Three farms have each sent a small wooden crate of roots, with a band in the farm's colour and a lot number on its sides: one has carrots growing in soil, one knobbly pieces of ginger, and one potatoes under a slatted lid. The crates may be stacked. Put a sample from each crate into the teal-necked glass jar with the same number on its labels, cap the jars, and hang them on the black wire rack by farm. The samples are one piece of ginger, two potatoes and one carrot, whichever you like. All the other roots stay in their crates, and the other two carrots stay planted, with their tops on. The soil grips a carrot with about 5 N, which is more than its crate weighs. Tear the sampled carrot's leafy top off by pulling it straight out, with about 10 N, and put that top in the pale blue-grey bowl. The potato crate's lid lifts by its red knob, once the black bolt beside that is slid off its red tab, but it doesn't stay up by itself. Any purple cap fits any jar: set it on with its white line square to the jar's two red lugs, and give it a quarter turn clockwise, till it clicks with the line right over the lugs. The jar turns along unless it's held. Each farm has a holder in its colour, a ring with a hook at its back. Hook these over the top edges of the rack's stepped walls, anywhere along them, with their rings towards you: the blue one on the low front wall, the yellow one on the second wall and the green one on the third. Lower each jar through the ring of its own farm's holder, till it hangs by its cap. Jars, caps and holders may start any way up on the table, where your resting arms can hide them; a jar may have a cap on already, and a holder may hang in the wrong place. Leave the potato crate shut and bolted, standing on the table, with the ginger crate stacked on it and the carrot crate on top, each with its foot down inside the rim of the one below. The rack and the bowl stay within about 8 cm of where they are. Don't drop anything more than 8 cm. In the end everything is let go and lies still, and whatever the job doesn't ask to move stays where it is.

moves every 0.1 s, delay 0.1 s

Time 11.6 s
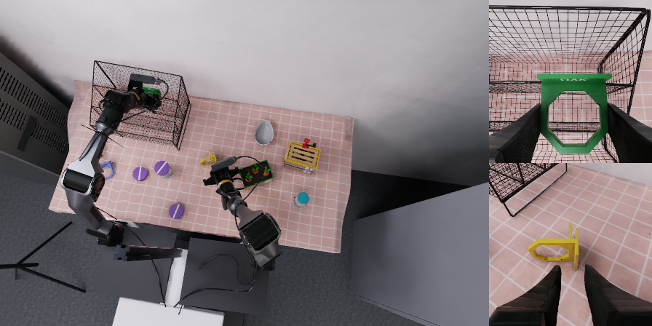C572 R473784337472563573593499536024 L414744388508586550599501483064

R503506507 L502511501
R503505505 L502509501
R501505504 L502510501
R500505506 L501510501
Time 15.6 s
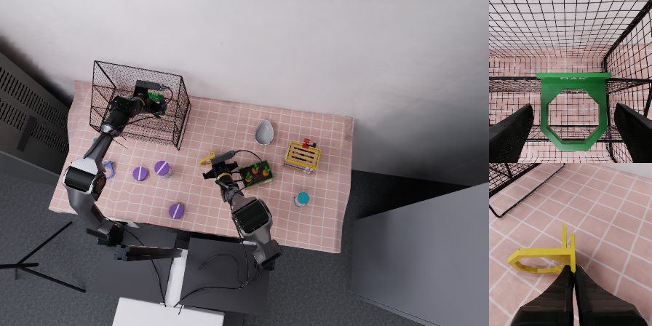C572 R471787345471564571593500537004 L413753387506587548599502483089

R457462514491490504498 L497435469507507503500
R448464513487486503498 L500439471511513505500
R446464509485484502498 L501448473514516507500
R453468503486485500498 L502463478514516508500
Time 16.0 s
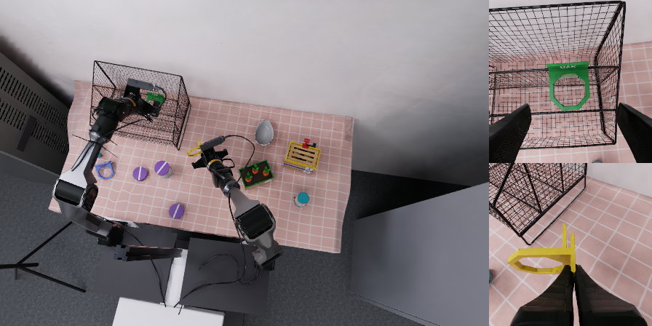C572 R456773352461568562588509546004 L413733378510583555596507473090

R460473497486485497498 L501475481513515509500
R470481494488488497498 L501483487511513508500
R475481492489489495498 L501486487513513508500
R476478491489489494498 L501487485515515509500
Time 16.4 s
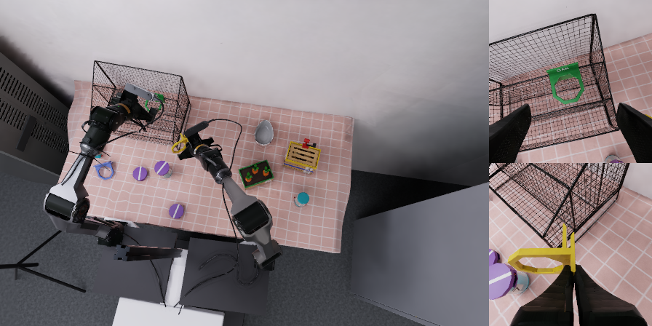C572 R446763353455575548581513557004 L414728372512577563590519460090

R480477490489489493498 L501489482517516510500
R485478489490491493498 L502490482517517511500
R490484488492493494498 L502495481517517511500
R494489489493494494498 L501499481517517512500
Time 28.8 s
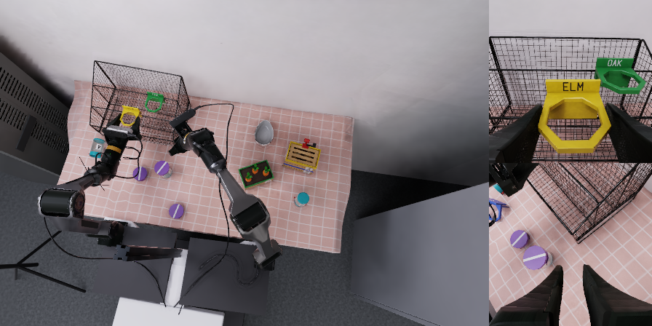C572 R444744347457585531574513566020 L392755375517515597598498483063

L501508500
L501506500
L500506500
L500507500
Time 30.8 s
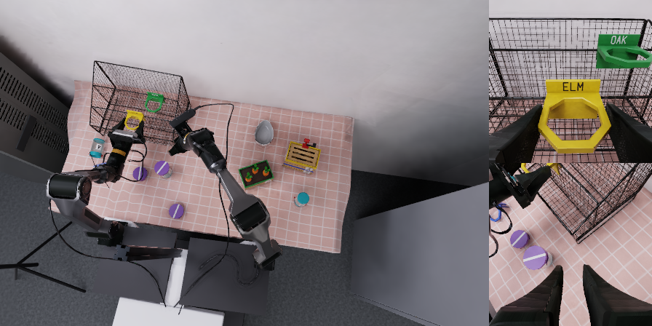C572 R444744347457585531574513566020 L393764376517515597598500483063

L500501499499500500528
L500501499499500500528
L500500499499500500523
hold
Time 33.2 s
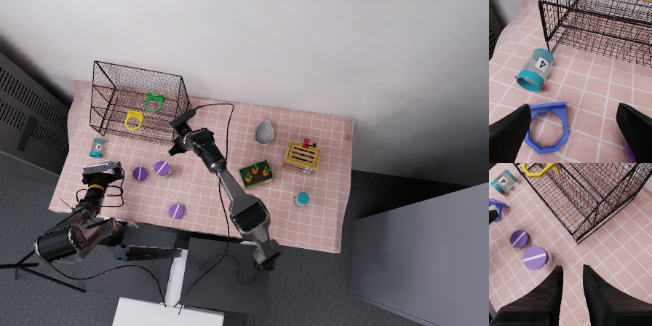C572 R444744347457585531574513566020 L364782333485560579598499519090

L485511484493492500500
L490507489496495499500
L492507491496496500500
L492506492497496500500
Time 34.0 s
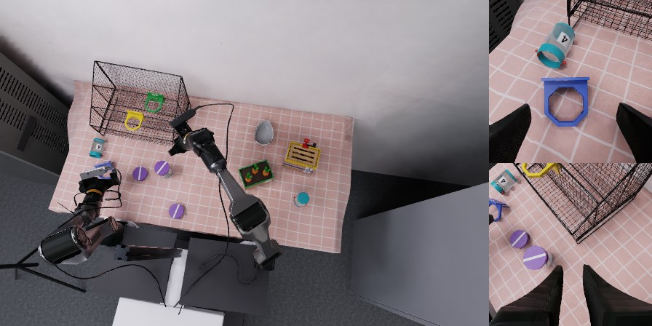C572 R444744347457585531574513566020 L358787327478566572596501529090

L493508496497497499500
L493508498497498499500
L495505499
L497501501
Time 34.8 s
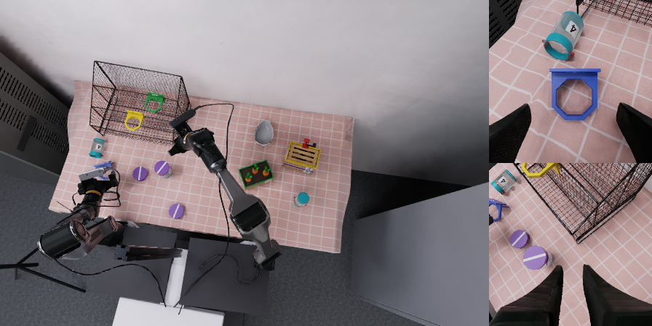C572 R444744347457585531574513566020 L357789326477569569595501531090

L499499502
L499499502
L499499502
L499499502
hold
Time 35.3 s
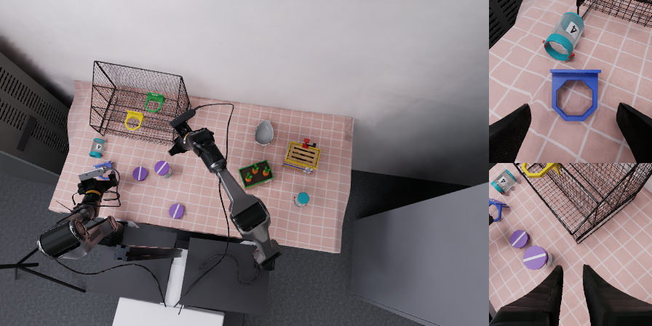C572 R444744347457585531574513566020 L357789326477568569595501531090

hold
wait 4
L500507507501501501500
L500513514
L498511514
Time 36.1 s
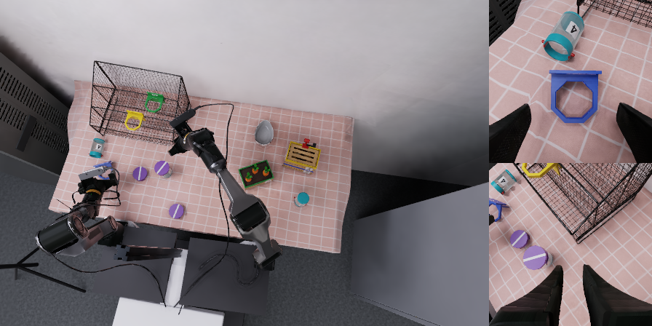C572 R444744347457585531574513566020 L357792328478569569595499531090

L496509513
L496508512
L497509511
L497507510
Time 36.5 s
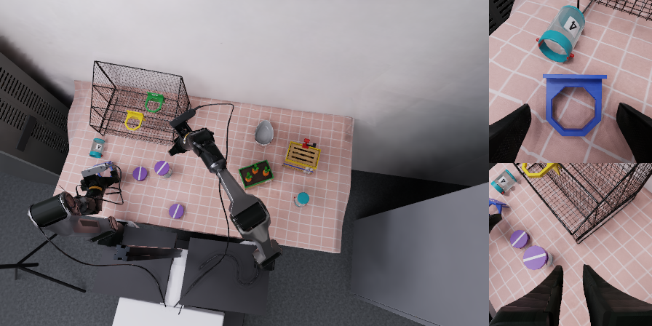C572 R444744347457585531574513566020 L356795332477569569595500531090

L498505507
L499504506
L499505506
L499505506
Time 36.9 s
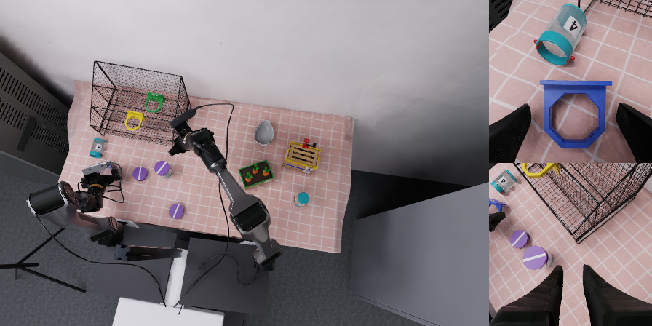C572 R444744347457585531574513566020 L355797334477569569595500531090

L499505506
L499503504
L500501502
hold
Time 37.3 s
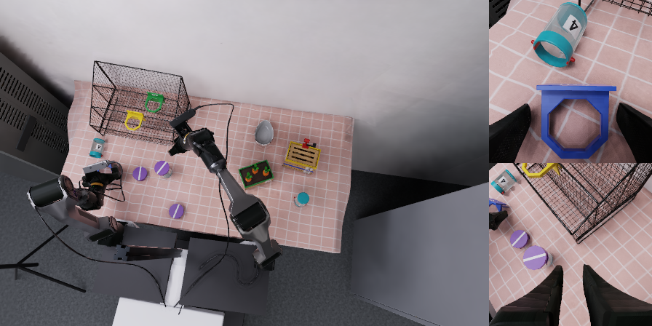C572 R444744347457585531574513566020 L354798336477568569595500531090

hold
hold
L500500500500501501460
L500500499500501501460
L500500499500501501460
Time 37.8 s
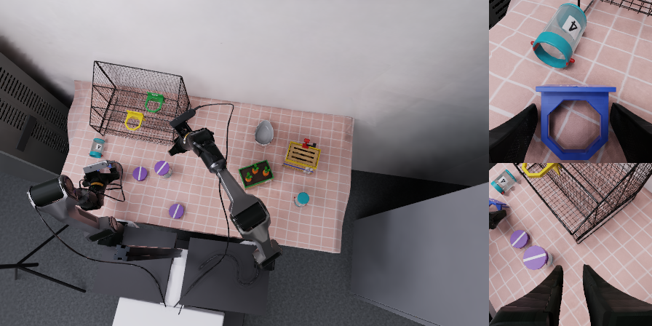C572 R444744347457585531574513566020 L354798336477568570595501531064

L500501499500500500460
L500501499500500500460
L500500499500500500460
hold
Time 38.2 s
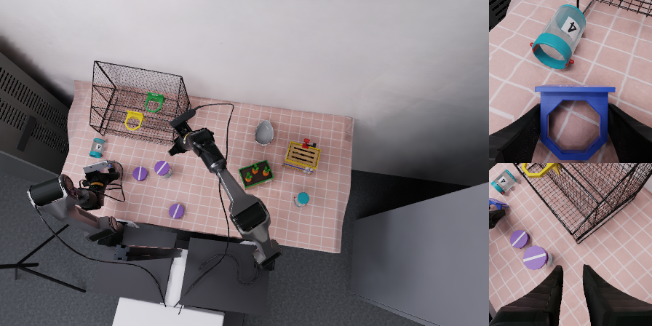C572 R444744347457585531574513566020 L354798336477568570595501530064

hold
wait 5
R513498494499499497540 L501486503
R527496488498497495540 L500472506499500500490
R529496487498497494540 L499470507
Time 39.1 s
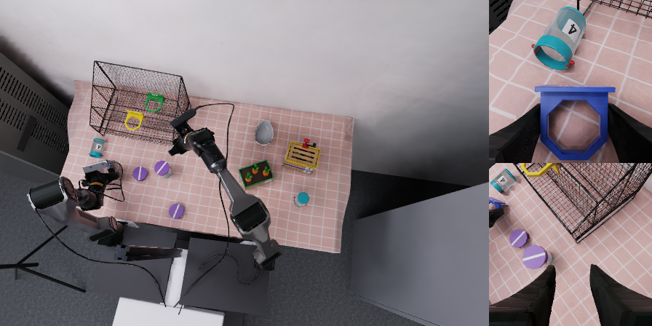C572 R448744346459586530574512566060 L354794336476568569595502530064

R535496484498496494522 L495468513497500502490
R537498482497496493510 L490466517496499504490
R542500480496495492500 L486461520496498506490
R531500484497496494500 L490471515497498504490
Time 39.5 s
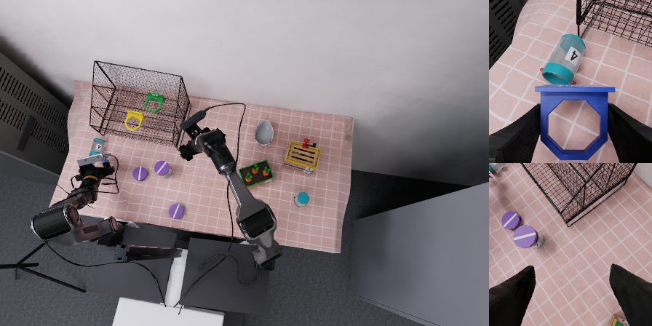C572 R458743342463589527572509568076 L352785340474570566595507530064

R531502484499497495500 L492470515496499504490
R534503483500497495500 L493466517494500503490
R541504481501497494500 L493459521493501504490
R531502485501497495500 L495467516495501502490
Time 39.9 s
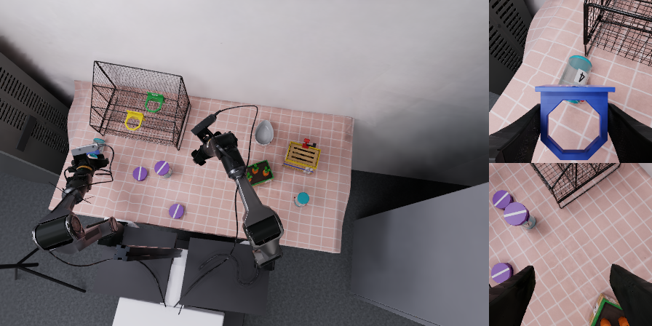C572 R470744338467591525571506571076 L348776345470573561594514530064

R532504485501497495500 L502470515494503500490
R535507484500497494500 L508470517492505499490
R542509481500497492500 L512465521491507498490
R532507485500497494500 L510474517493506498490
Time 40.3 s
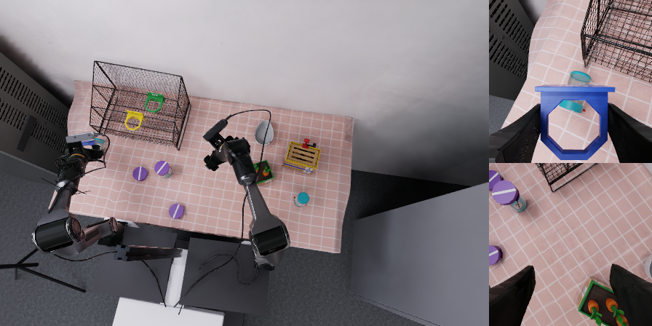C572 R480745334471592525569502572076 L349766350472578556596516524064

R532508485500497493500 L514482515492507497490
R535510484500496492500 L518486515491509496490
R541512481500496491500 L522484518491510495490
R532509485500497493500 L518487514494508496490
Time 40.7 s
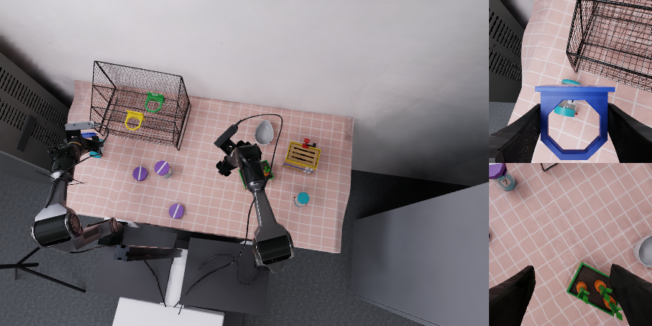C572 R491748330476594525567497574076 L353761355480584551598515514064

R532510485499497492500 L519489512494509496490
R534512484498496492500 L522491512494510495490
R540514481498496490500 L526490515493512495490
R531511484498497492500 L521492512495509496490
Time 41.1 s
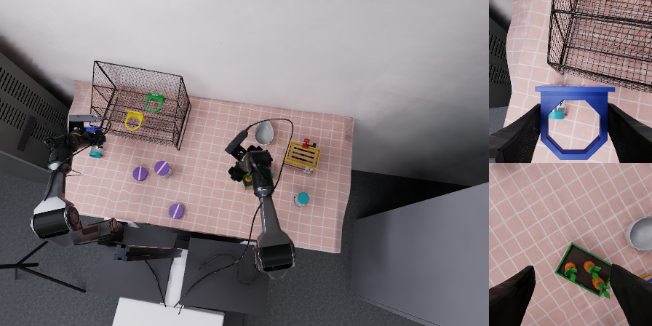C572 R502751326483595524564492576076 L359758358489588546599512503064

R531512484497496492500 L521495510496509495490
R534514483497496491500 L522497509496510495490
R540516480496495490500 L526498510495512495490
R531513484497496492500 L521497508497509496490
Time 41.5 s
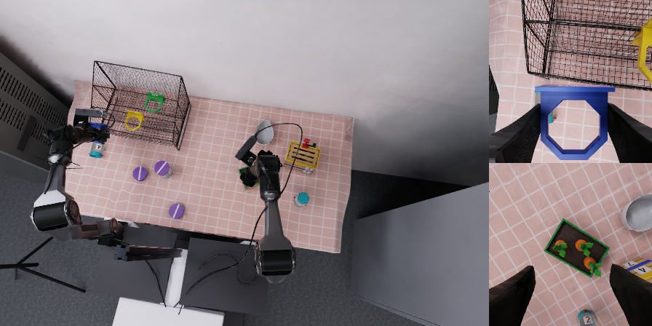C572 R513755322490597522561489579076 L365757361497590542599507492064

R530513484495496492500 L517502506498507496490
R533515483494496491500 L514507505498505497490
R539518481493495489500 L515511505498506497490
R530515483493496491500 L512508504499504497490
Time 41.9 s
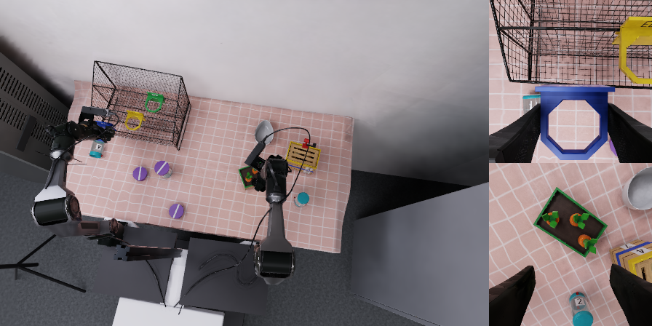C572 R524759318499599516556487582076 L369759362503592540599504484064

R530516484492495492500 L509508503500503498490
R532518483490495492500 L506510502
R537522480487495491500 L505512502
R528518483489496493500 L504509502
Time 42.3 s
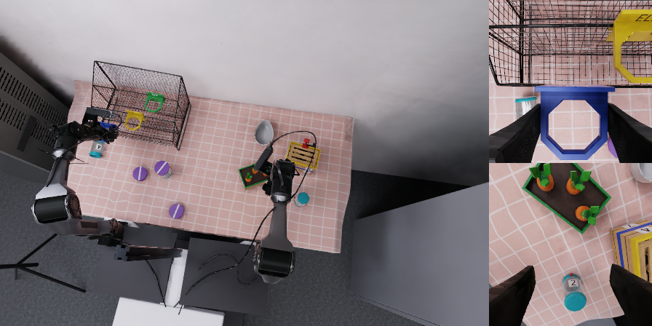C572 R533763315506599510551488585076 L370762362504592539598503482064

R528520483489496493500 L504505503
R530522483488495493500 L504501503
R532524482487495492500 L503500503
R531525484489494491500 L504500502
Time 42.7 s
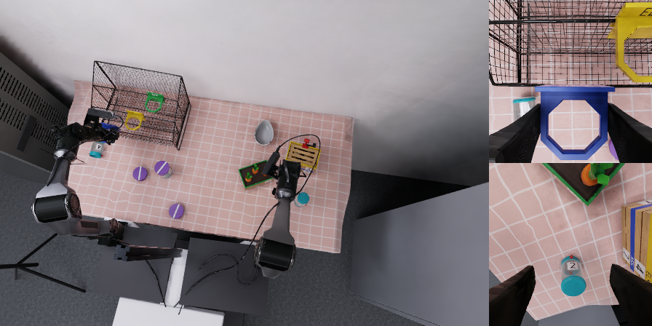C572 R543769310513599499547495588076 L370763362504592539598503482064

R528524487492494491500 L503500502
R525523489494494491500 L503500502
R517516492496496494500 L502500502
R513514493497496495500
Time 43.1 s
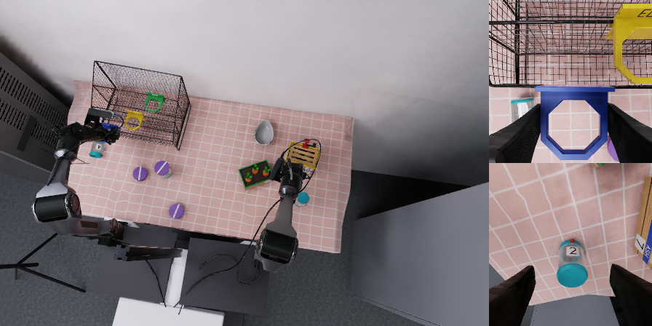C572 R550776307522597493542497591076 L371763362505592539598502482064

R510514494497497495500
R510514494497497495500
R509513495497497495500
R507511495497498496500
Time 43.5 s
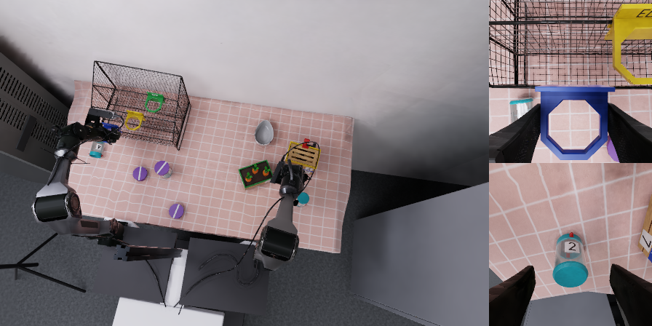C572 R553779306526596492539497592076 L371764362505592539598502482064

R505511496497498496500
R504511496497498496500
R504511496498498496500
R503510497498498497500
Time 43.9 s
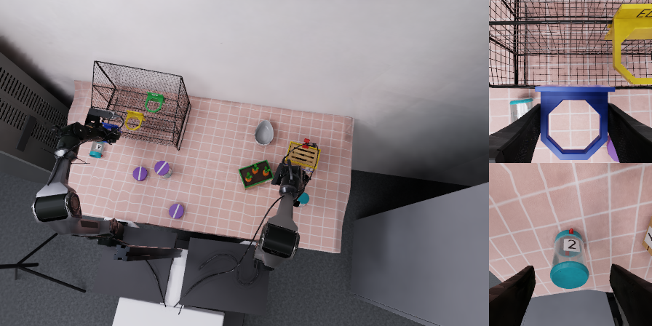C572 R555781306530595490538498593076 L371764362505592539598502482064

R501507497498498498500
R500505498
R499504498
R499503497
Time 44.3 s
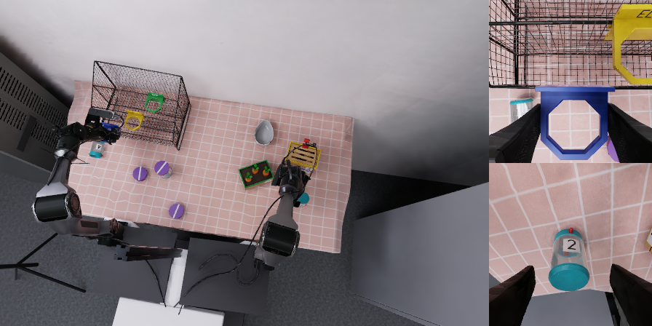C572 R556782306531595490537498593076 L371763362505592540598502482064

R499503497
R499503498
R500503498
hold
hold
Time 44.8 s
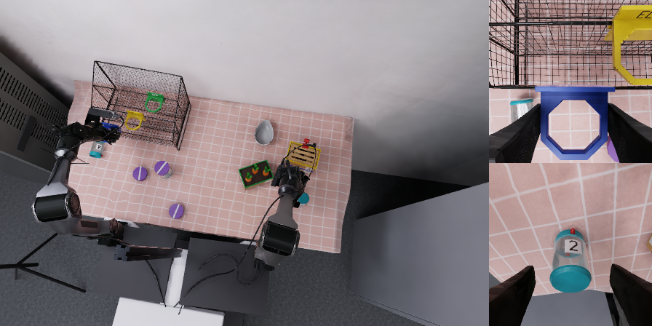C572 R555783305532594489536498593076 L371763362505592540598502482064

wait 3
R501502499 L500502501
R502505499 L500504501499499500490
R503507498499500499500 L500506502
R504508498 L499507502
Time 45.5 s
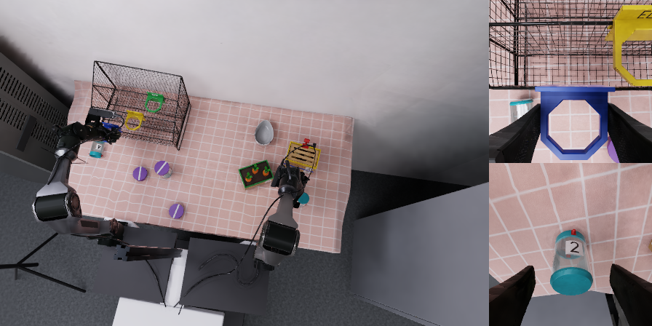C572 R556785305532594489536499593076 L371765363505592539598502482064

R505508498499501498500 L499507502498499500490
R505507498 L499508501
R505507498499501499500 L499508501
R505506498 L499506500
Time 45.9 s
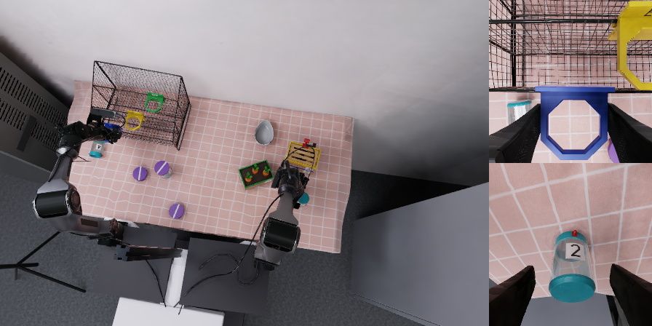C572 R557787304533594488535499593076 L371766364505592538598502482064

R505507497 L499507500
R505507497 L500508499
R505508497 L500510498
R505508498 L500511498
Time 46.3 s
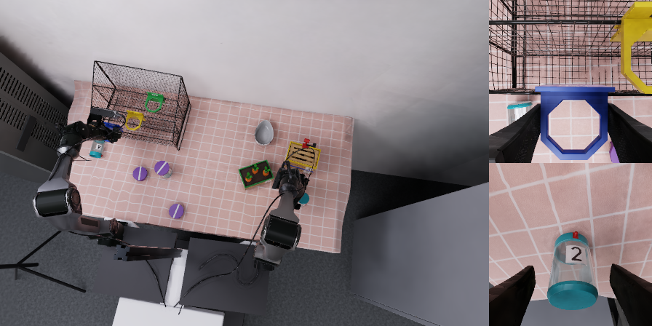C572 R558790304533593488535500594076 L371767364505592539598502482064

R505508498 L500513499
R505508498 L501513499
R505508497 L501514499
R505507498 L501510499
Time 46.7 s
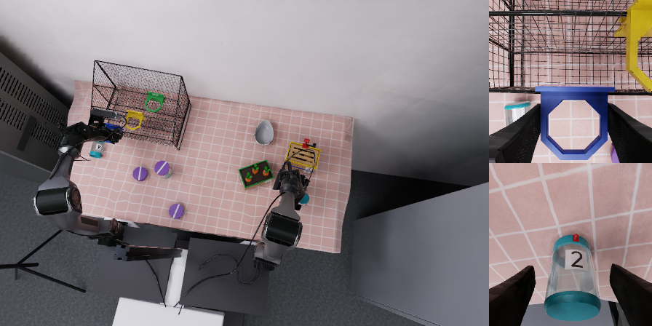C572 R559793303533593488535500594076 L371770364505592538598502483064

R505507498 L501509498
R505507498 L500509498
R505507497 L500510498
R505508497 L500511498
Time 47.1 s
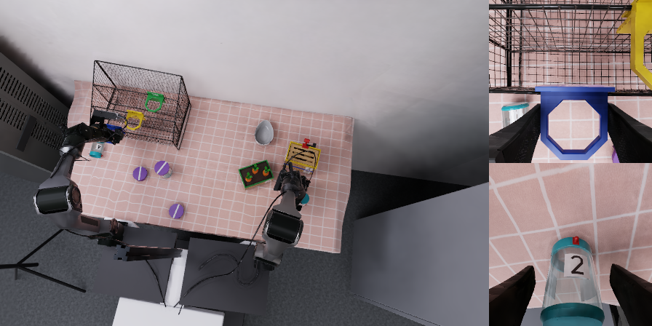C572 R560795303533593488535500594076 L371772364505592538598502483064

R504506497 L500509498
R503503498 L500507498
R502501499 L501505498
R502500499 L501504498
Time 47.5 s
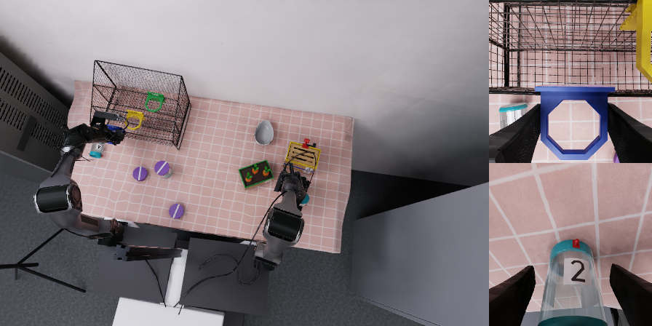C572 R560796303533594488535499594076 L371773364505592538598502483064

R502500499 L500504498
R502500499 L500503498
L500503498
L501502498
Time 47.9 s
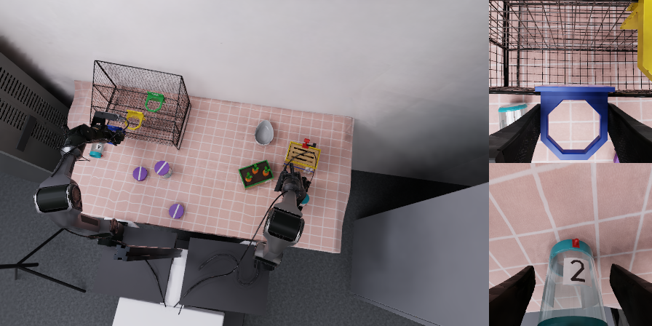C572 R560796303533594488536499593076 L371774364505592538599502483064

L500502498
hold
hold
hold
R500500500500500499460 L500501499499500500518
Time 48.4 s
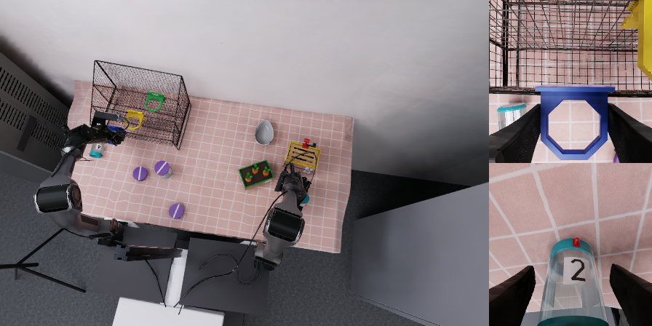C572 R561796303533594488536499593076 L371774364505592538599502483064

R500500500500500499460 L500500499499500500518
R500500500500500499460 L500500499499500500515
R499500500499499500460
R498500500499499500460
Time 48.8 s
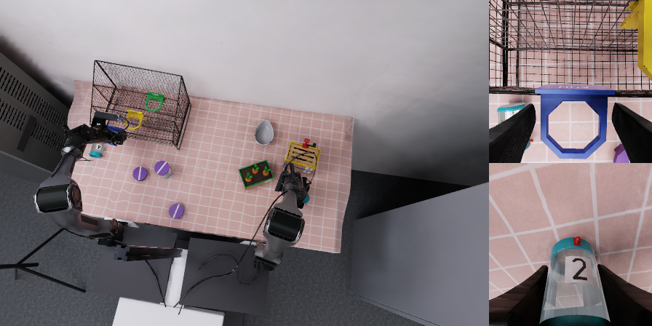C572 R561796303534593488537499593048 L371774364505592538599502483080

R499500500499499500460
hold
hold
hold
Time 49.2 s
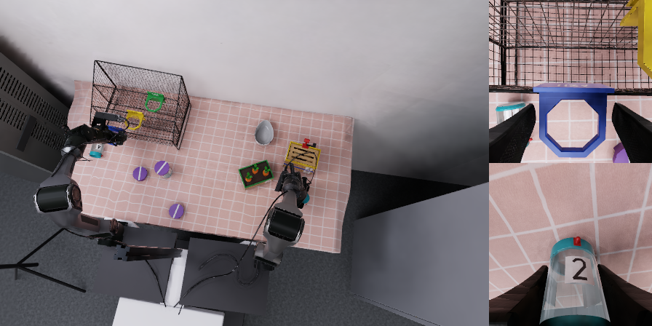C572 R561796303534593488536499593048 L371774364505593537598502483080

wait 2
R499489500501500504490 L497481494
R498479500503500507490 L495463486500499500500
R494474503506500511490 L502452486503496499500
R492473505508500513490 L508449490507494498500
